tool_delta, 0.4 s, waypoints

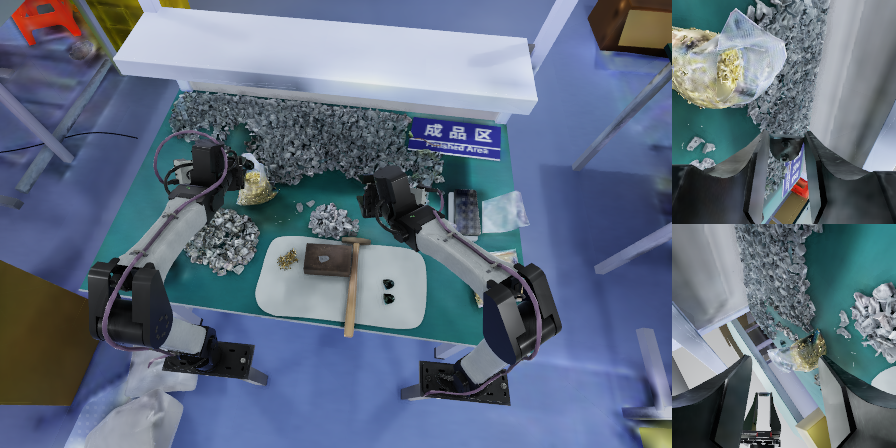R 75 754 502, -16 58 80, 2 81 -59, 55. L -237 743 558, -9 59 80, 4 -80 60, 29. Camera 929, 1 89 46, 100 -1 0

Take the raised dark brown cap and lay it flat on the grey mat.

R405478546518505496501 L389496475475493483489
